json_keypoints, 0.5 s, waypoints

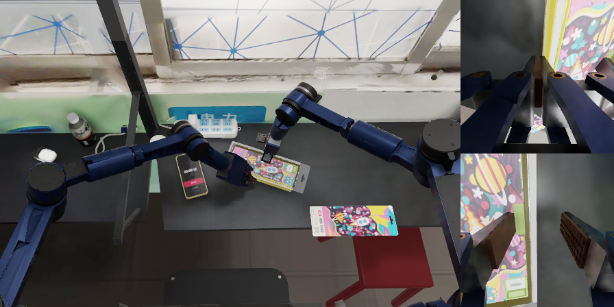R 567 -142 56, 19 3 -98, 92 -34 17, 47. L 465 -82 48, 11 -49 -87, 89 -33 30, 0. Camera -18 16 1183, 46 -2 -89, -2 -100 2
{"right": {"points": [544.3, -145.7, 173.4, 536.7, -130.8, 50.0, 598.1, -153.7, 61.3]}, "left": {"points": [452.3, -23.6, 151.5, 474.3, -85.5, 50.6, 456.4, -78.8, 44.6]}}

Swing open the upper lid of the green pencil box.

{"right": {"points": [539.6, -143.6, 173.2, 531.2, -128.3, 49.7, 594.4, -151.9, 61.4]}, "left": {"points": [452.3, -23.5, 151.5, 474.4, -85.4, 50.6, 456.5, -78.8, 44.6]}}
